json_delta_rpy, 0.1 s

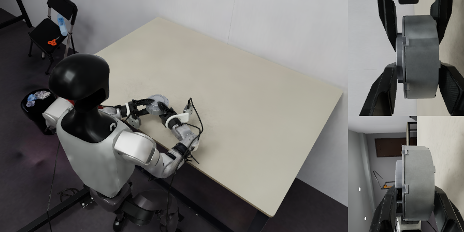R 316 -16 88, 47 88 -4, -3 -4 -100, 42. L 313 17 89, 74 -67 -5, -4 3 -100, 41. Camera -327 -442 877, 59 33 -74, 48 -88 -1

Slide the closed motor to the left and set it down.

{"right": {"position": {"x": -0.2, "y": 0.1, "z": 0.7}, "rotation": {"roll": 0.3, "pitch": -0.2, "yaw": 0.1}, "grip": 0.76}, "left": {"position": {"x": -0.2, "y": 0.1, "z": -1.7}, "rotation": {"roll": 0.2, "pitch": 0.3, "yaw": 0.0}, "grip": 0.24}}
